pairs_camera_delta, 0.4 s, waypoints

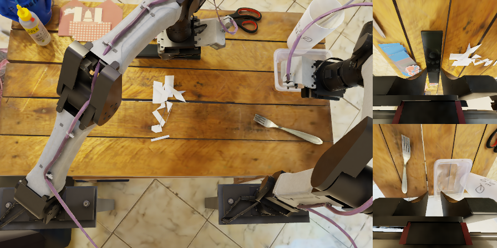R 309 -89 818, -36 7 93, 2 -100 8, 34. L -50 -190 862, 3 25 97, 1 97 -25, 37. Camera 846, 7 -23 -97

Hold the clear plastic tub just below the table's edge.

R: position x=+0 y=+0 z=+1 rotation rx=-0.1 ry=+0.3 rz=-0.2 grip=+1 | L: position x=+1 y=+2 z=-9 rotation rx=+0.4 ry=+2.4 rz=+0.3 grip=-37
